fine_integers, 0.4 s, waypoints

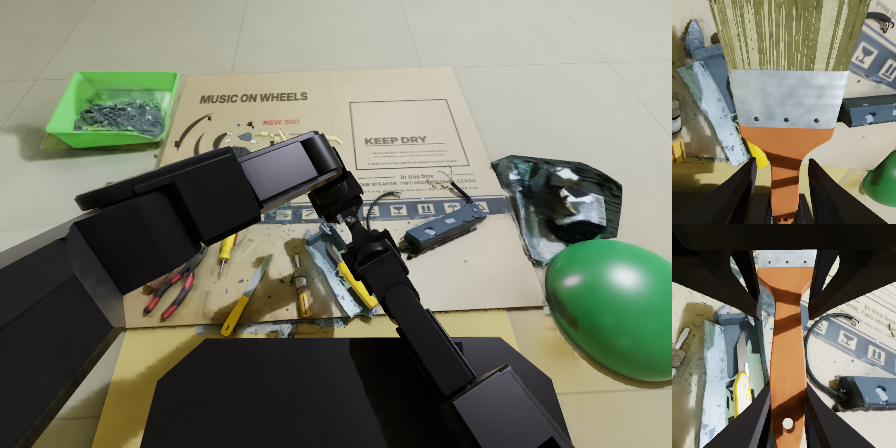R 514 -30 171, 71 13 -69, 41 -87 26, 22. L 573 4 185, -1 -29 -96, 41 -87 26, 40. Base. Camera 218 25 757, 50 0 -86, 0 -100 -1
51413,-2986,17136,27127,7689,12088,2230,57279,428,18520,27920,6045,-1036,3964,0,0,0

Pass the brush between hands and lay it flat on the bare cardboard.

51098,-4082,17437,27768,7867,12477,1234,55380,3468,20711,28338,4714,-1553,5056,0,0,-20
